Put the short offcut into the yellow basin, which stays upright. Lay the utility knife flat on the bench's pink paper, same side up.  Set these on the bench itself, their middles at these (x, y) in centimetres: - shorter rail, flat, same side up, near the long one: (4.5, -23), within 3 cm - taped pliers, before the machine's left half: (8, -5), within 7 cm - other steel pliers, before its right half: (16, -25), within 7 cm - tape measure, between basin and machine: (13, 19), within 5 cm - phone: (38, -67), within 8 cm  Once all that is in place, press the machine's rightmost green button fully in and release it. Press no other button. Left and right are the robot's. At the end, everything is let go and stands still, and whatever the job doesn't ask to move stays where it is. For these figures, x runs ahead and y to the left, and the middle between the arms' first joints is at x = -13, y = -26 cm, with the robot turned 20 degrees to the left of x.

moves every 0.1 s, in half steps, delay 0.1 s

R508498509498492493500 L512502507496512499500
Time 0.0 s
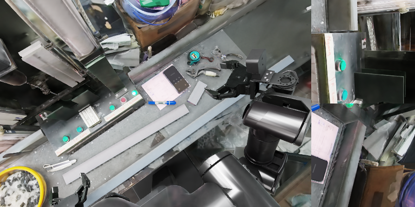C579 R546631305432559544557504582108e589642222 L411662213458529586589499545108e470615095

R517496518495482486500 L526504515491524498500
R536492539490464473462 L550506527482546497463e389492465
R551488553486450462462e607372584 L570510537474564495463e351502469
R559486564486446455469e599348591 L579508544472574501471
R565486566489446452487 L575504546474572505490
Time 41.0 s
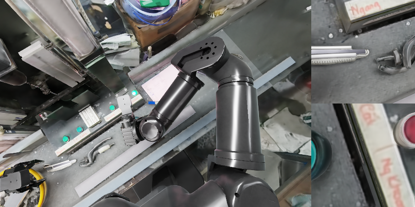C579 R475685265496598518596499527068e540594298 L380670214526596508527501404062e376567141

R503502500
R503502500
R504502498
R504502498
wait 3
R500484500 L501520498
R500468500 L505540496
R496432502 L509556492
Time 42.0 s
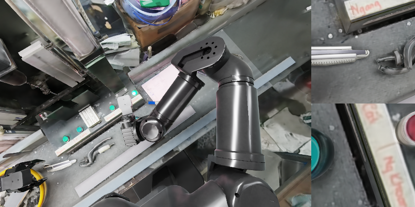C579 R476683265497598517596498527076e541593298 L381672214526596508527501404062e376568142

R496408502500496503500 L510560493497498500500
R488410499505480506479e518426503 L511554496
R488424496507466508479e516420499 L512546501
R489444494513446510484 L509534502
R486458495516432512495 L507528500
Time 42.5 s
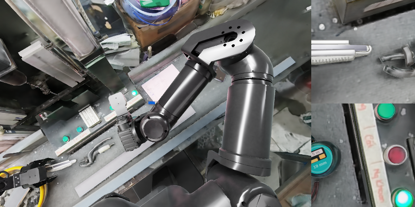C579 R474664263488597519587501550056e546578298 L384685214526596508527500404062e374572148

R490468490515426514500 L504522501
R487470490514426515500 L504518501
R490472490512426517500 L502510501500500500460
R490470490511426518500 L499502502500500500460
R489470492508426519500 L498498503500500500462
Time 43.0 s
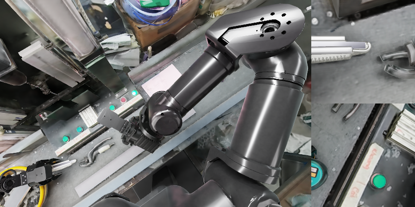C579 R471657258462592512534502594055e555568295 L385689214526596508527500404033e373573151

R488470493506426519500 L500500497500500500481
R488470493503428520500 L500502497500500500485
R489468492500428520500 L500502497500500500485
R488470489497428520500 L501502498500500500485
R489472492497430520500
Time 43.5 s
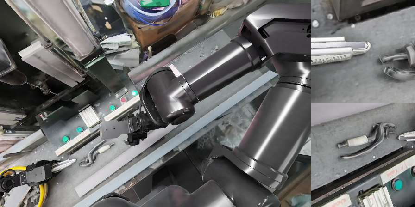C579 R468651254449584482471503596055e565565292 L384689214526596508527501404030e373573151

R492480494498448513500 L500494500
R495486496497466508500 L502488501
R497492498499484504500 L502470507
L506456512
L505450516
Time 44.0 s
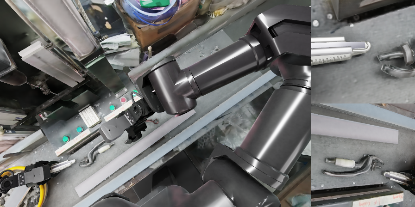C579 R467647252451579463440500580055e569567291 L385685214526596507528500404030e373572149

L505450516
L503462512
L501474508
L502488504
L500494503
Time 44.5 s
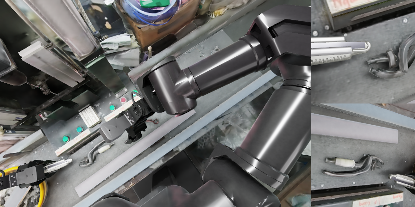C579 R467647252451579464440500580055e569567291 L386677216526596508528500404030e375569146

L500496503
L500496503
L500498503
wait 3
L519494504500498497490
L537492507501496496490
L576486514504492491490
L606480519505488486490
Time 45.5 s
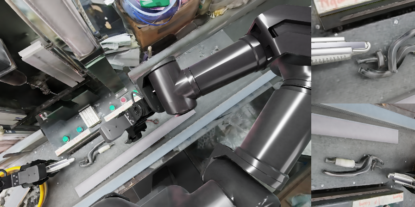C579 R467647252451579464440500580055e569567291 L393675218529595510532500405030e375568147

L623476529508488483490
L621476535508486483490
L618476545508486483490
L614476555508488483490
L613478556509488484490e494508568
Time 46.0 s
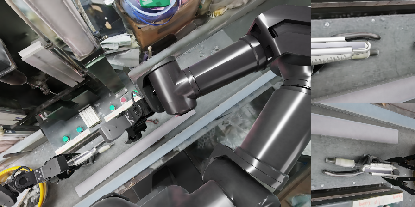C579 R467647252451579464440500580055e569567291 L423669228541588522546500411030e374569154

L614478555509488484490e496514569
L618478545510488483490
L618478543510488483490
L590484527507492488490
L561490518505496494490
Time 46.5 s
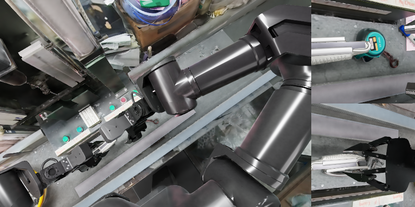C579 R467647252451579464440500580055e569567291 L448664239549581534557500418030e374570169

L528496509
L512498501
hold
hold
R492514497497498500500
R484528491497494500500
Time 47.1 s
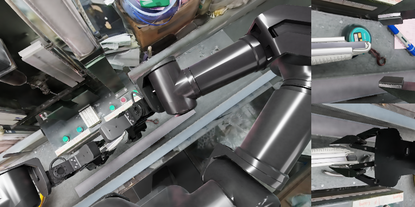C579 R466648252451579463440500580055e567568292 L453663241550579535558500418030e374571174

R478542486498492499500
R474548481498492499500
R477544480
R482536481
R490518490498500499460
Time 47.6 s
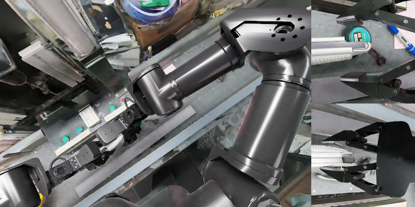C579 R461657249453578460437501577055e558570295 L453663241550579535558500418030e374571174

R496506495498500499460
R497500500500500500465
R497498500502500501483
R498498499500500500484
R498498499500500500484
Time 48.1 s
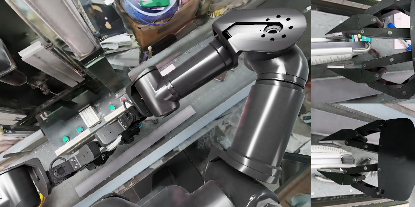C579 R461659248453579460437502578026e556571296 L453663241550579535558500418030e374571174

hold
hold
hold
L500500500500500500536
L500500500500500500536
L500500500500500500528
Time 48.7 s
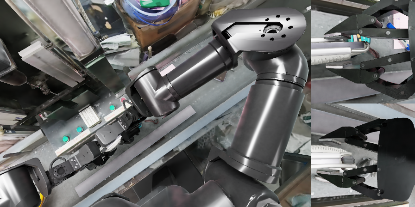C579 R461659248453579460437502578026e556571296 L453663241550579536558500418046e374571174

L498502499500500500510
R516500512 L492490494
R534500525 L484478488
R569508539498506503490 L475460484500494500500
R594514545497510508490 L470448480499490502500
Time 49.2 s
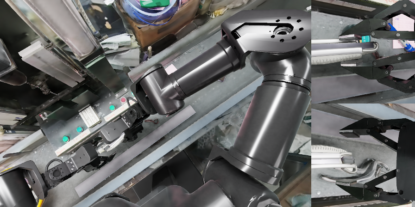C579 R467659252452578460437501577026e568575290 L451659239550579536559500419065e374570172

R615522543493516510490 L499470502498468503525
R619524541490520513490 L529496524496446505525
R617526544489522514490 L561522533494438505518
R612526551488524516490 L571534538492432504505
R607528564491526516490 L580542537490428500500
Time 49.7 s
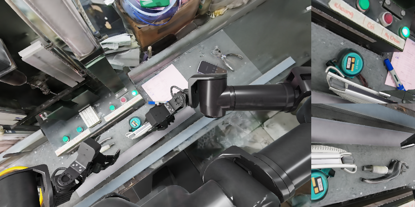C579 R496664264438569462447499585026e604593262 L457658245523582552590501457089e379572184

R608532573492524514490e538534381 L580542537490426500500
R596532586492522511490 L581542535490428497500
R583532596493520510490 L583540536489430494500
R556526609494518511490 L563532527491446496500
R539524619496516512490 L547522517495464496500
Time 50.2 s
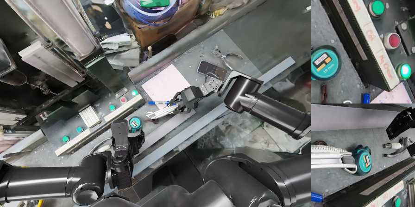C579 R516670283425559470462500592026e611602244 L473666255492586551599501515089e395592214

R526522626497514510490 L520512510498482499500e539512529
R522522631497514508490e460524575 L509506504e518486516
R516528619498512506490e453546560 L496500502
R509532609498510509490
R502544564501506506490
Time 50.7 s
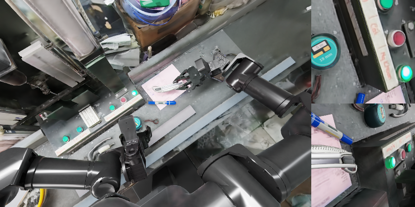C579 R523676312418552477473500596026e603609258 L478668257487586549596500526089e404596220

R494554528
R496546502 Le507480508
R497534500 Le508476509
R499516502499500502520
R498508499499500502520
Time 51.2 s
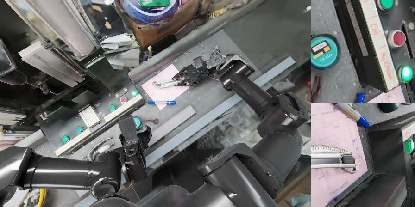C579 R523686318416550479475499597027e596621260 L478668257487586549597500526089e405594221

R501502498500500500517
R502504497498500499505
R502504497
R502504497
R501504498
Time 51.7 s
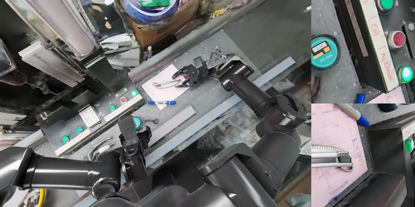C579 R522686319416550479475499597044e595622260 L477668257487586549596500526089e405593221

R501504498
hold
hold
hold
R498480499 L494530515
R500460500 L489560529500502500500
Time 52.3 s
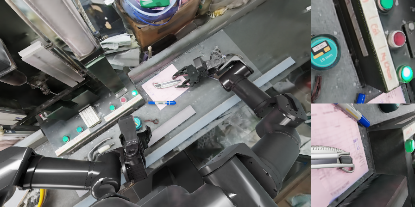C579 R522686318416550479475499597044e596620260 L478669257487586549597499526089e405594222

R519440512503504492500 L483564530
R536434519504510485500 L488552526
R571456535503522472516 L493542522
R559490521501518476516e526440489 L496524512e497528490
R579502531499524467512e526474465 L494524511e494530488
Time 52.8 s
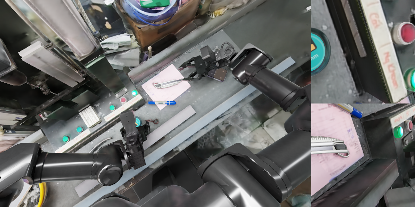C579 R532673324421561489486500599057e604602260 L475681263487586549597500525089e406599221

R604494555501536458500 L495524514
R619484571503542455500 L494524515
R619484568498540456500 L497514508500500500460
R617484570495540456500 L499506502499500502460e494520491
R616484572493540455500 L500502500500500500467e494520488
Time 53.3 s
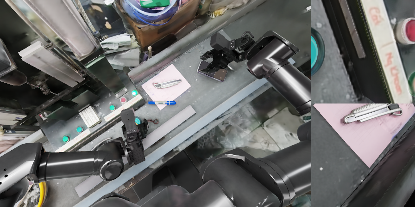C579 R558673338448585508518501598060e608597256 L475685266487586549597500525072e406603220

R616484572489540454500 L499500502498498499485
R615484570485538456500 L499500502498498499484
R613486569483538460500 L499500502500500500484
R587492550485530469500 L499490502
R562496534490520477500 L499480502e490504490
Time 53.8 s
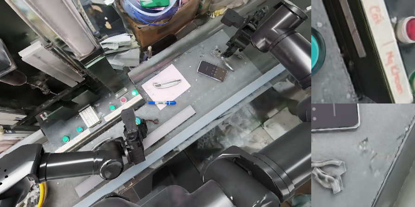C579 R587669355485599509551500586060e600588270 L475685265488587548597500525064e405604219

R532500514494510488500 L499452502e486492492
R512502504498502496500 L503434502
L504440505
L502456507
L499478504
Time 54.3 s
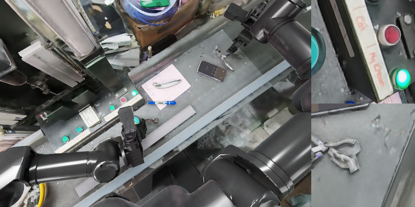C579 R593669358493600506556499583060e595585276 L475675265487587548597500525064e402601218

L500488503
L499494502
L500494503
L500494503
L500496503
hold
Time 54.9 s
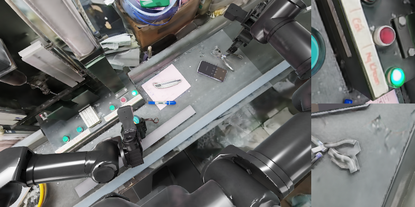C579 R593669358493600506556499583060e595585276 L475673266487587548597500525064e401600218

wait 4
L484490488
L466480475500504500490
L433462453500510500490
L411450436500514500490
L396446428500514500490e405408390
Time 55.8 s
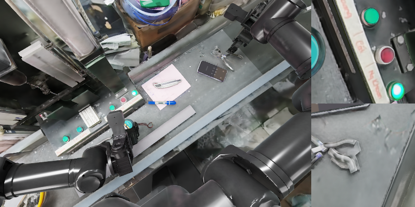C579 R593669358493600506556499583060e595585276 L465667259490587549598500520064e392594209

L398446426500516500490e416406368
L390452423500516503490
L389460425500514503490
L387470424500512500490
L386476425500512500490
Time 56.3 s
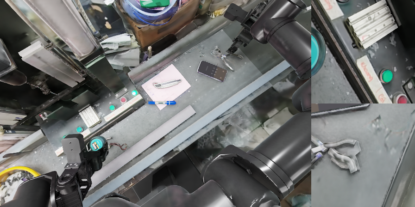C579 R593669358493600506556499583060e595585276 L439656240498587550600500505064e374578171

L382486435500512500490
L381490446502512501490
L371498466502510501490
L369504482503508500490
L361510499503508500490
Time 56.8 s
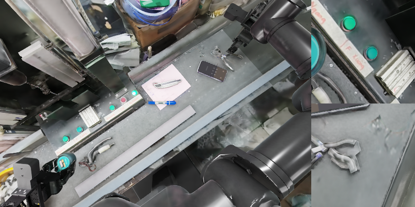C579 R593669358493600506556499583060e595585276 L406655225505587549599501489064e379585128

L364516509501508498490
L367524511498508499490
L376530510498508499490
L404546506498506499490
L426558502497504498490
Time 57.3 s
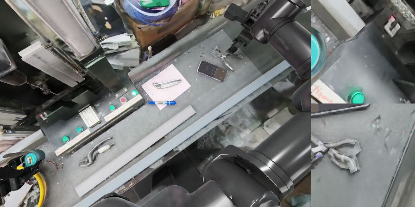C579 R593669358493600506556499583060e595585276 L376660228508586550598502481064e380588125

L462578497
L481588496
L499588492
L502580491
L503562492
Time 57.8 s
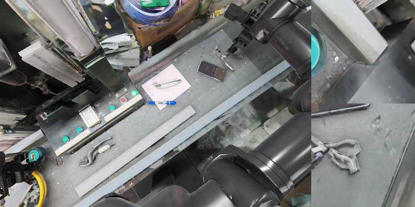C579 R593669358493600506556499583060e595585276 L368677229510586549598501479064e377587131

L503548492
L501526496498502499514
L502510497498502499514
L502504497500500500512
L502504497
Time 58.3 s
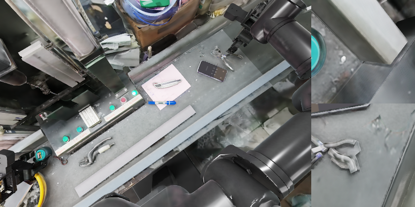C579 R593669358493600506556499583060e595585276 L368684229510587549598501479074e376587135

L502504497
L502504497
L502504497
L502502497
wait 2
R493528492500502500500 L500486500
R486558485500504500500 L500472500
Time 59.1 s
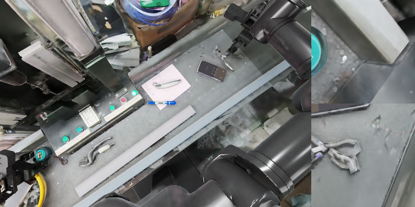C579 R592670358493600506556499583060e595585276 L368684228510587548598500479076e376587134

R488572486 L498436506
R492570494 L498410506
R500556500 L497392510
R504546498 L498392509
R503534500 L517424473496524505531
